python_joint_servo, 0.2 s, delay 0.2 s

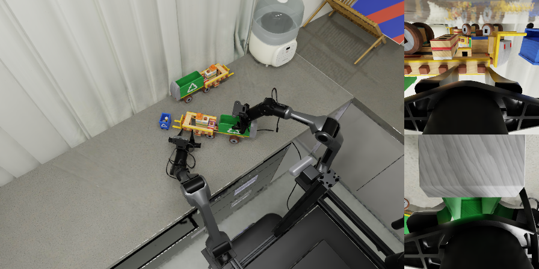R joints 22 98 -84 9 47 -22, 405 -102 147, 41 37 -83, -67 74 -1, 58. L joints -7 130 -73 46 -59 -26, 536 101 75, 67 -75 0, 75 67 0, 44. Camera -135 486 1302, 43 -30 -85, -58 -81 0
right.servo_j([0.388, 1.715, -1.464, 0.163, 0.829, -0.386])
right.gripper.move(0.058)
left.servo_j([-0.129, 2.269, -1.272, 0.803, -1.032, -0.459])
left.gripper.move(0.044)

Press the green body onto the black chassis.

right.servo_j([0.383, 1.699, -1.472, 0.199, 0.781, -0.390])
right.gripper.move(0.017)
left.gripper.move(0.000)
